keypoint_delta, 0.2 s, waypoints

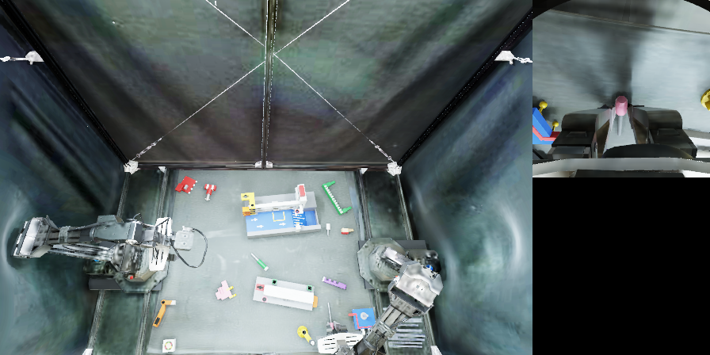R 273 1206 -6, -4 89 46, -100 0 -9, 12. L -255 966 205, 30 95 -1, 0 0 100, 29. Camera 1219, 3 90 43, 100 -3 0

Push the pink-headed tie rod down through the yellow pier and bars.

R500478501489500499513500501 L500500500500500495500500504
